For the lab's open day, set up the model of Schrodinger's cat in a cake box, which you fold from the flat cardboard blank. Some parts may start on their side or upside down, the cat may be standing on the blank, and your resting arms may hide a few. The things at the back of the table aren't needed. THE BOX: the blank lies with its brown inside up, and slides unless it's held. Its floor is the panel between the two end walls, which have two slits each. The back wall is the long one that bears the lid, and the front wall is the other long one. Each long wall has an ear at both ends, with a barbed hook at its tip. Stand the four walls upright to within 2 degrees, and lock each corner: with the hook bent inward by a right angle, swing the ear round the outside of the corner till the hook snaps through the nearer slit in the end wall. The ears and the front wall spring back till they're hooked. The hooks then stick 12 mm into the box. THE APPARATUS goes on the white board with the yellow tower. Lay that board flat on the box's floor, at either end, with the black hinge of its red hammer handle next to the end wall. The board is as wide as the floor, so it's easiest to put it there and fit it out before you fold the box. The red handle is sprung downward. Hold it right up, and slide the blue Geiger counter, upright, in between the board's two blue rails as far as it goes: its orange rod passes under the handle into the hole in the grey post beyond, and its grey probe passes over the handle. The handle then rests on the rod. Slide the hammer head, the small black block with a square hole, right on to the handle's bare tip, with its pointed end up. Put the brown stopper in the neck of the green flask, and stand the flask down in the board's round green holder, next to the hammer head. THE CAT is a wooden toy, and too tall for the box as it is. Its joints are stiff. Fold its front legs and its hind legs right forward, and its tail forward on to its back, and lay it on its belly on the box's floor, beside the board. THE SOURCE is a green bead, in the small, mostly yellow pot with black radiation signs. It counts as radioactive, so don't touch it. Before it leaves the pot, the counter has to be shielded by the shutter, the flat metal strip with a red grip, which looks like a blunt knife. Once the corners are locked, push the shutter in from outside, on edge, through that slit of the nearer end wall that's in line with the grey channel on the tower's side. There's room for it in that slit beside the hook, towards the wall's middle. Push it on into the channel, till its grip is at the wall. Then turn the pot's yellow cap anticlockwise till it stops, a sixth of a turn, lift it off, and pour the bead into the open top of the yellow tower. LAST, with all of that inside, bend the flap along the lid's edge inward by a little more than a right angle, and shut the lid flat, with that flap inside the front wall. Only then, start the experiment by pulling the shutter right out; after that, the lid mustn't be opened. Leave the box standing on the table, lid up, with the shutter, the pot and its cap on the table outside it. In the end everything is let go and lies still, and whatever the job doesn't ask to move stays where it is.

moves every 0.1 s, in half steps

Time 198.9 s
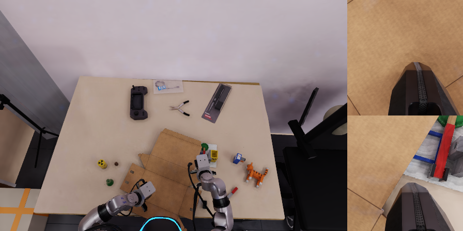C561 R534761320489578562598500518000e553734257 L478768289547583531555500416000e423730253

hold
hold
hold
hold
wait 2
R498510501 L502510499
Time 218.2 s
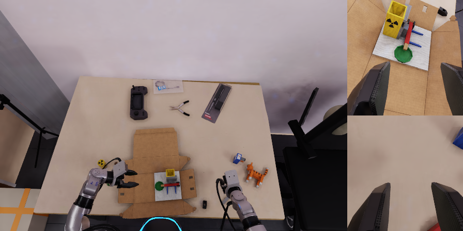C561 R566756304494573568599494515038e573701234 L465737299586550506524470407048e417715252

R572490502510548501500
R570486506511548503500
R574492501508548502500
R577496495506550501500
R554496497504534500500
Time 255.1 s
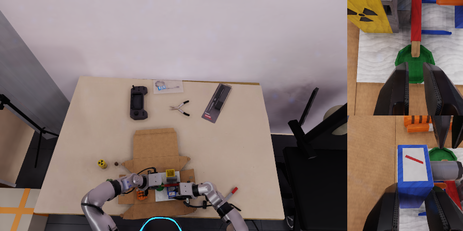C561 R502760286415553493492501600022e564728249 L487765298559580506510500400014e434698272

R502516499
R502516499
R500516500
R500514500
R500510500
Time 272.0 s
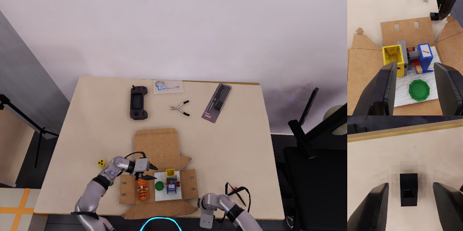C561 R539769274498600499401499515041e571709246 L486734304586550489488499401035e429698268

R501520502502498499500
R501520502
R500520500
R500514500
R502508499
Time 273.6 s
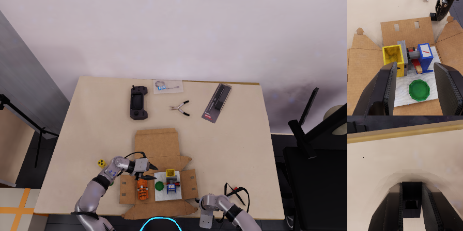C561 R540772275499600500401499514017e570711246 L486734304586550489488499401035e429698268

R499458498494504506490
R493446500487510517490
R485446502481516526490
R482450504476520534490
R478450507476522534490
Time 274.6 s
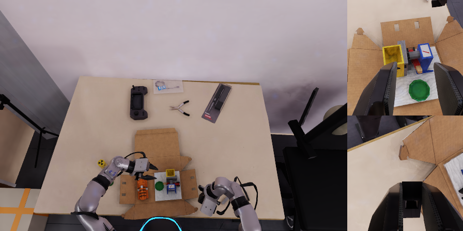C561 R532754278461589476413474542017e568708251 L486734304586550489488499401035e429698268

R457450525476524536490e486492527
R454448529476524536490e485488526
R453452527475524535490
R450456526473524536490
R451452531476524536490
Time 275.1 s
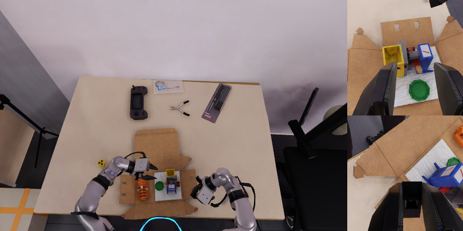C561 R522746283438572468429466561017e565708257 L486734304586550489488499401035e429698268

R448450535478524537490
R448450537477524535490
R448448537479524534490
R446448538480524536490e484498519
R449448539480526536490
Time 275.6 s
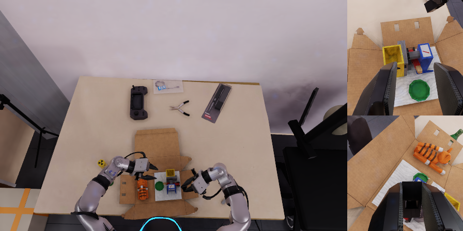C561 R511738289418549470449464578017e562711261 L486734304586550489488499401035e429698268

R450452536477524535490
R453458534476524536490
R453458534478524537490
R456462535478524537490
R458462535480524536490
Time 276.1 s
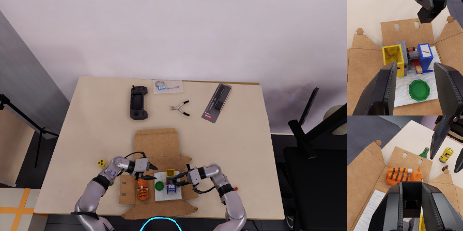C561 R501733295405523478472471591017e559714263 L486734304586550489488499401035e429698268

R462468533478524537490
R465472531478524537490
R468478527478524537490
R471480525480524536490
R478488521482522535490
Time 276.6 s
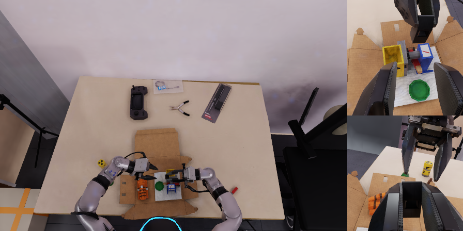C561 R495732300400500492493484598017e557719263 L486734304586550489488499401035e429698268

R483490518485518533490
R488488515488516526490
R494490513492514521490
R497492511493512519490
R496496509492512521490
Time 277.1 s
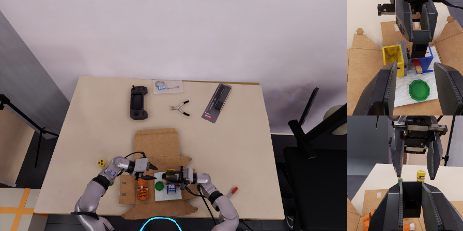C561 R492734301402482505506497600017e555726261 L486734304586550489488499401035e429698268

R497496511491512520490
R499492510495510515490
R501486509501506509490
R501486506503502505490
R500486504
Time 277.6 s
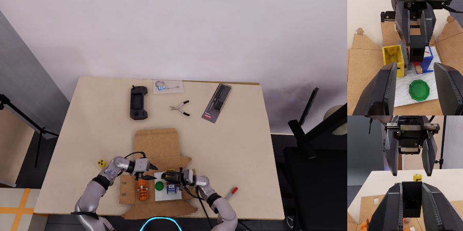C561 R491735302403477511511501599017e554729261 L486734304586550489488499401035e429698268

R500486504
R500486504
R500488504
R499490503
R498494501
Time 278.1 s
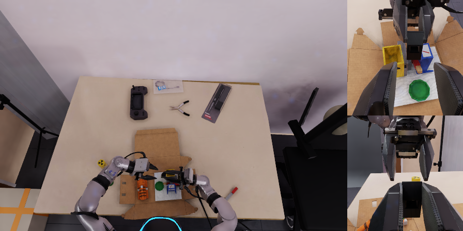C561 R492734303404475511511500599017e554728261 L486734304586550489488499401035e430698268

hold
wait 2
L513510499
L524518497
L530522495
L520516497
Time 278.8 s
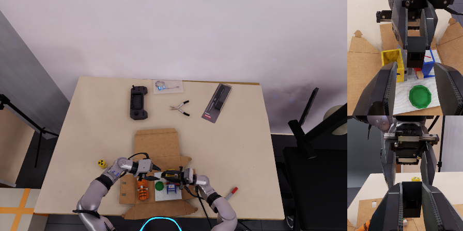C561 R492734303404475511511500599017e554728261 L490736303586550489488499401035e431699269

L515514498
L512514497
L514516496
L514516496
L514516496
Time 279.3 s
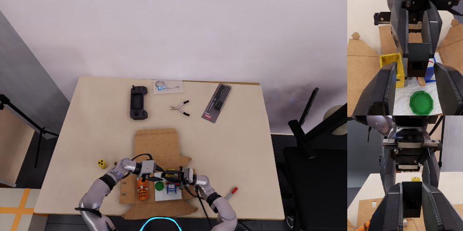C561 R492734303404475511511500599017e554728261 L493738303586549490489499401035e432699271

L514516496
L511514495
L505510497
L501508497
L501506497499500503472
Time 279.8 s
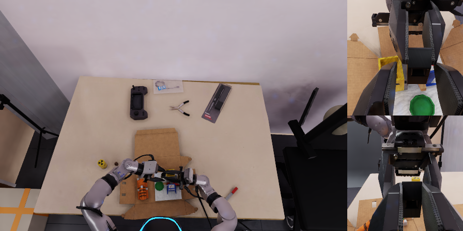C561 R492734303404475511511500599017e554728261 L494740303586549490489499401030e433700271

L501506497499500503472
L499506498499500503483
L499506498499500503491
L499504498499500503491
L499504498501500502491
hold
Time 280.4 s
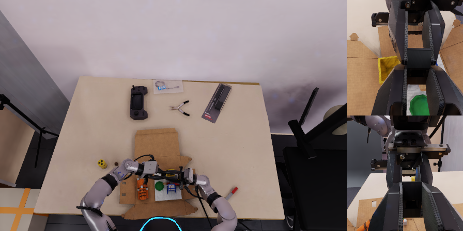C561 R492734303404475511511500599017e554728261 L495740303586550490489499401017e433700271

hold
hold
hold
R500498500501500502514
R500498500501500502514
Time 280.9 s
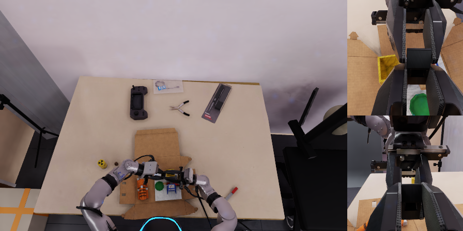C561 R491733303404475511511500599023e554728261 L494741302585551490489499401017e433700271

R500500500500500500511
R500504500 L504492502
R500504500 L504492502
R502504499 L504492502
R502504499 L504494502
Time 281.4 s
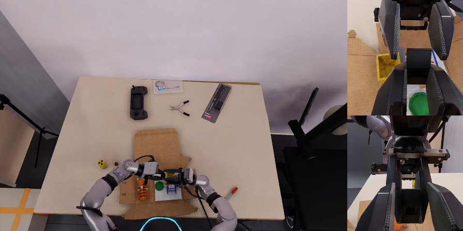C561 R491733303404475510511500599029e554728261 L494741302585551490489499401017e433700271

L501496502
hold
R528510496
R558516495
R556514498
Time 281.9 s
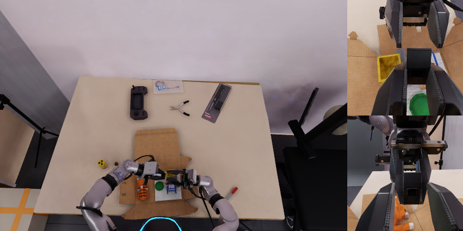C561 R497735302403476510510501599029e556728259 L494741303586551490489500401017e432700271

R553512495499500494500 L496514493497492514490
R554520488497498483500 L492530486495482526490
R553530483492496472500 L483558480496478535490
R540534477489492464500 L477582474498480539490
R521528480490492473500 L481566481499488529490
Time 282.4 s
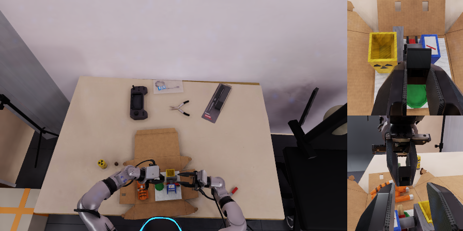C561 R508739300401491510509503600029e562724256 L492749300577564499502497400017e431698270

R514532477493492469471 L481564484503490527490
R511538476491492463471 L481572488505488527490
R515546474492492453484 L485558488504492521490
R512552474492494453500 L489534490500498512490
R509556473492496453500 L492512495
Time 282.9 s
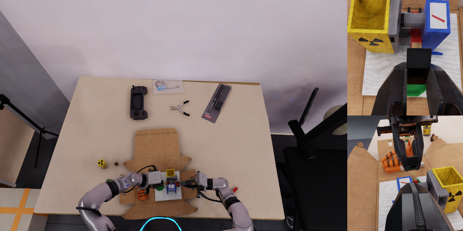C561 R511747295402520504505506600000e565716254 L490758299568573506509499400017e432699270

R509554473494496452500 L495508496
R508554476494496452500 L495508496
R508554476495498451500 L495508496
R508556479497500450500e506484491 L496506498
R508554479500500451500e505486492 L498504497
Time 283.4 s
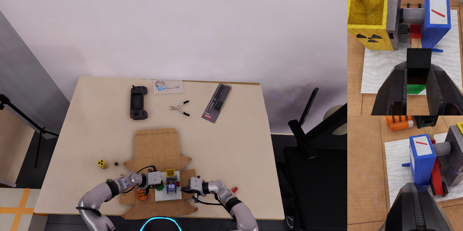C561 R512757290415553501506508600000e567710253 L490759298567574505509499400017e432699270

R502548485503500451500
R500546488504502450500
R494546490504502453500
R493544488503502456500
R493532493502502468500
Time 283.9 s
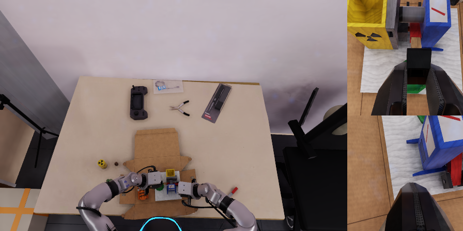C561 R510765287436577503508502600000e566708256 L489759298567574505509499400017e432699270

R500528496502502480500
R502524499503502489500
R500522500503500493500
R502520499
R501518497
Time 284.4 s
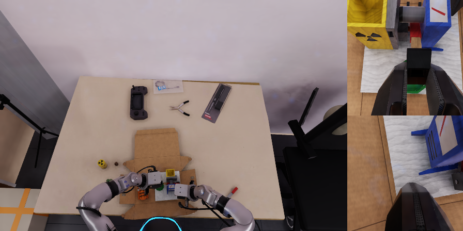C561 R509769287442581504509501600000e564709258 L489759298567574505509499400017e432699270

R502518496
R501516494
R501510494
R502508496
R502508496
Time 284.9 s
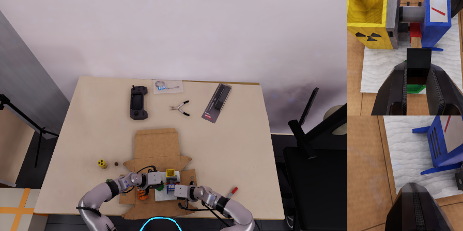C561 R509771286442581505509500600000e564710257 L489759298567574505509499400017e432699270

R502508496
R502508496
R502508496
R502508496
R504508495
R504508495
R505508497
R504508495 L503502501499502503490
R504508495 L504504500500502504490
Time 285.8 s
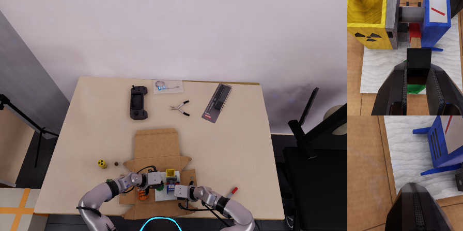C561 R509771286442581505508499600000e564710257 L490759298567574505508499400017e432699270

R505508497 L504504500
R504508495
R505508497 L508500502
R504508495 L514502503
R505508497 L511502503
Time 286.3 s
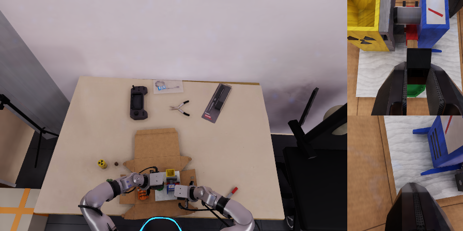C561 R509771286442581505508499600000e564710257 L491761298566575504507499400017e433699271

R505508497 L510502505
R504508495 L500500500
R503508498 L500500500
R504508495 L502500496
R504508495 L503500498
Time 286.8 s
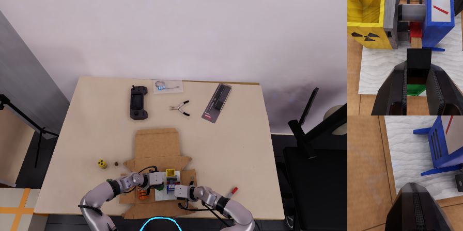C561 R509771286442581506509499600000e564710257 L490761298565575506509500400017e433699271

R504508495
R504508495 L504496500498504501490
R505508497 L504490500
R504508495 L504490500
R504508495 L504492502
R505508497 L504494502
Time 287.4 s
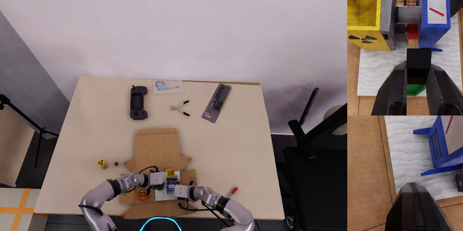C561 R509771286442581506509499600000e564710257 L491760298565576504507499400017e433699271

R504508495 L504494502
R504508495 L504494502
R504508495 L504494502
R504508495 L504494502
R504508495 L504496502
R504508495
R504508495
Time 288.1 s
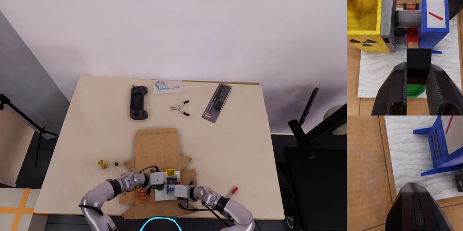C561 R509771286442581506509499600000e564710257 L491760298565576504506499400017e434699272

R504508495
R505508497
R504508495
R504508495 L499500503503500501490
R504508495 L498500504
R504508495 L498500504
R504508495
R504508495 L501500502
R504508495 L504502502
R504508495 L506504501
R504508495 L506504501
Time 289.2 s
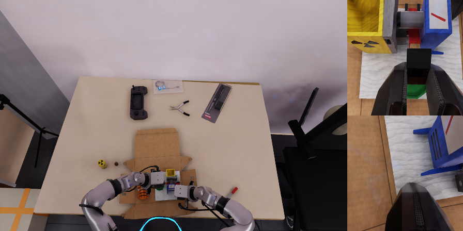C561 R509771286442581506509499600000e564710257 L492760298565576504506500400017e434699272

R504508495 L507504500
R504508495 L510506501
R504508495 L513508501
R504508495 L514510500
R504508495 L512508500
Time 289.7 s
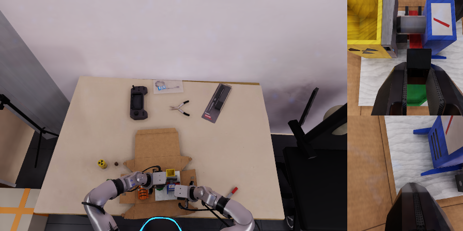C561 R509771286442581506509499600000e564710257 L494761299564576504506501400017e436700273

R504508495 L512506500
R504508495 L513508501
R504508495 L510506501
R504508495 L506504499
R504508495 L504502500
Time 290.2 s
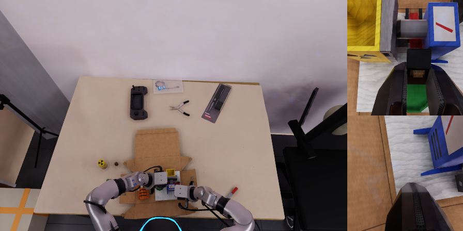C561 R509771286442581506509499600000e564710257 L495762299564576504506500400017e437700274

R504508495 L504502500
R504508495 L504502500
R504508495 L504502500
R504508495 L504502500
R504508495 L504502500
R504508495 L504502500
R504508495 L504502500
R504508495 L504502500
R504508495 L504502500
R504508495 L504502500
R504508495 L503502498
R504508495 L508502497500500500490
R504508495 L510500496
R504508495 L510500496
R504508495 L512500493
R504508495 L511500495
R504508495 L510500496
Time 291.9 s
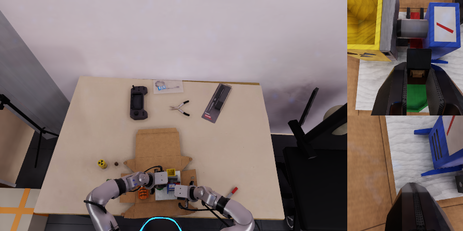C561 R509771286442581506509499600000e564710257 L495762299564577505507501400017e437700274

R504508495 L510500496502502499514
R504508495 L510500496502502499507
R504508495 L507498496
R504508495 L499500498
R504508495
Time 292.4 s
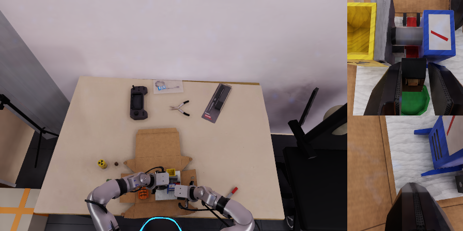C561 R509771286442581506509499600000e564709257 L497762298564577505506501400024e437700274

R504508495
R504508495
R503494498
R504482500498502497500
R505470504 L480478498
R498460508 L459456495
R495470508499502503500 L464464494
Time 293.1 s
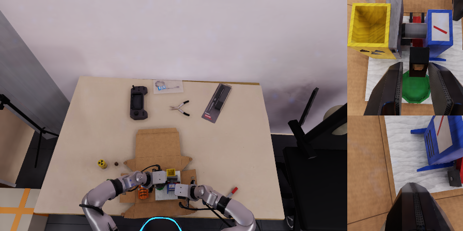C561 R511767287444583506509499600000e565707257 L493758300565576507507503400024e435698272

R496484505 L456484475497494502500
R498492504 L444492464497486499500
R498492504 L431488461497480499500
R498492504 L432494462498482501516
R496492505 L428500465498482501516
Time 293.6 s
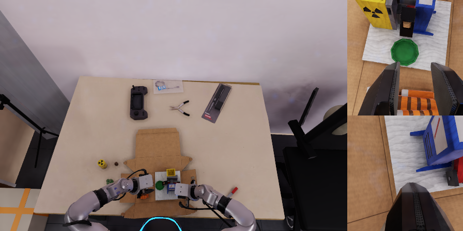C561 R510766287444583505510500600000e565707257 L479752294565574516521502402034e423694260

R496494505 L422502469498480501510
R498496504 L450504477498490501500
L451506481498492501500
L439508486497490499500
L417506488497482499500
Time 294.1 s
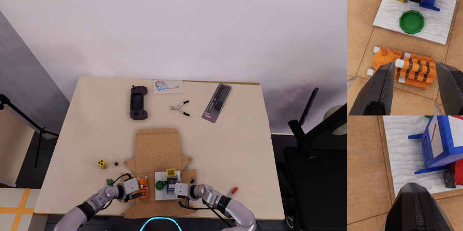C561 R510765287443582506510500600000e565706257 L465751291564573525534503406039e417694246

L445510487496490500500
L443512491497488502500
L434514492496486500500
L413514493496480500500
L441512492496488500500
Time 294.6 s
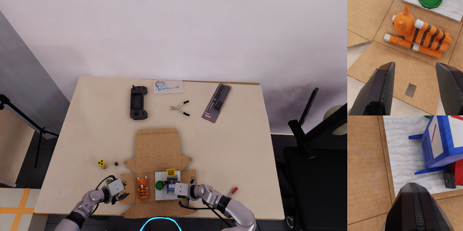C561 R510765287443582506510500600000e565706257 L451751291561572533545502411039e415695237

L441514497496486500500
L432516500496484500500
L412516503497478499500
L439514500497484499500
L443514507496484498500
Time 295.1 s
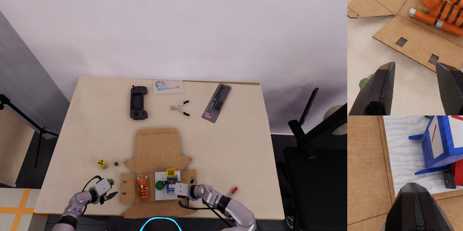C561 R510765287443582506510500600000e565706257 L438752292557571540555503416039e415695236

L445518511494484499500
L437518513494482499500
L449516508496484498500
L458514508497486499500
L467514507497488499500
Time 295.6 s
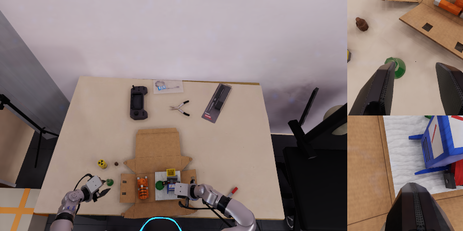C561 R510765287443582506510500600000e565706257 L428754296554571546563502422039e415695239

L470514505496490500500
L473516503496490500500
L475514501496492500500
L477514500496492500500
L477514500496492500500
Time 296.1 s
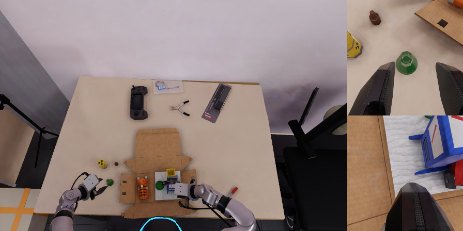C561 R510765287443582506510500600000e565706257 L425755298552570548566502425039e415696242

L478514499496492500500
L485512498496494500500
L487510494496496500500
L490512492
L492512491
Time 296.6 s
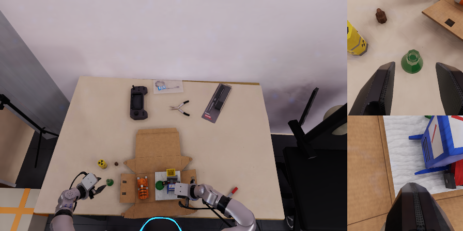C561 R510765287443582506510500600000e565706257 L423755299552570550568502427039e415696243

L492512491
L491512489494498501500
L493508493
L496504498
L499504498
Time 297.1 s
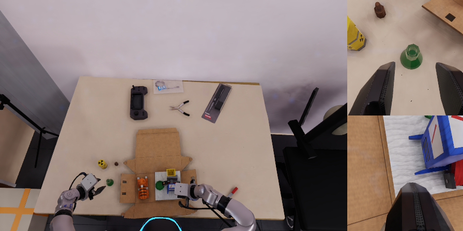C561 R510765287443582506510500600000e565706257 L422756298551571548568501427039e415697244

hold
hold
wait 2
L506514506
L513524513
L513526518502498499500
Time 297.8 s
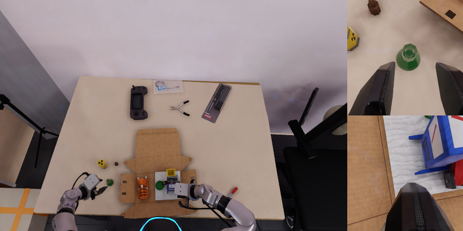C561 R510765287443582506510500600000e565706257 L424760299552572546568499426039e416698246

L508516516
L505512516
L506510513
L506510513
L505510511
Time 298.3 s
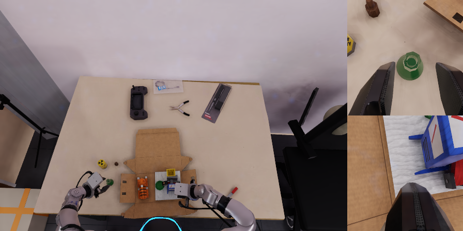C561 R510765287443582506510500600000e565706257 L426763301552571547568499427039e416700249

L505510511
L505508511
L503502508
L499498506
L498496504503498501467
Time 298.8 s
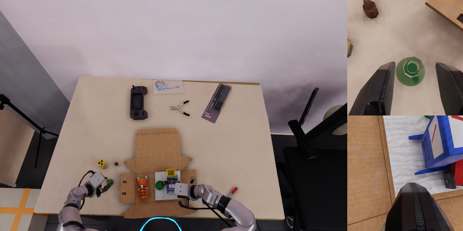C561 R510765287443582506510500600000e565706257 L427765302551572547569499427033e417701251

L498498504502498499467
L498498504502500499480
L499496503502500499490
L499498503501500502490
L498498501501500502490
